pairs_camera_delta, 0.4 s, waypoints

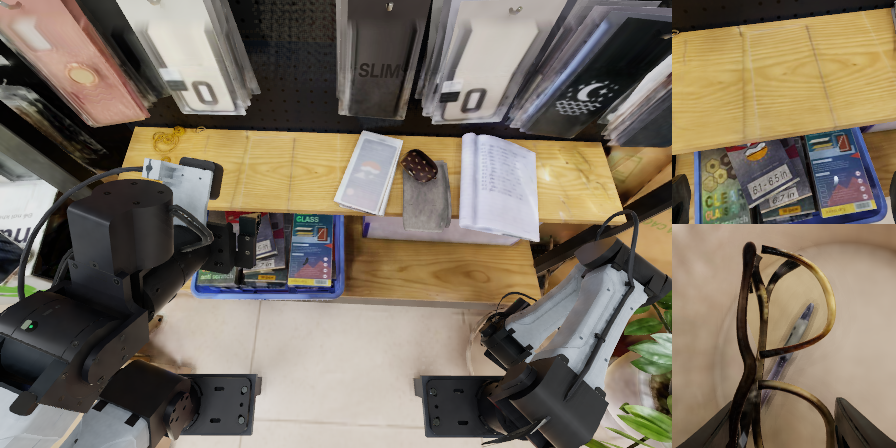R 459 330 834, 61 47 64, -59 81 -3, 48. L -162 -13 462, 14 -43 89, 98 16 -7, 98. Camera 1000, 0 -40 -92

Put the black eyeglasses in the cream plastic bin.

R: position x=-9 y=+44 z=+45 rotation rx=-1.9 ry=-3.0 rz=+4.7 grip=-4 | L: position x=+0 y=+0 z=+0 rotation rx=+0.1 ry=+0.0 rz=+0.0 grip=+1
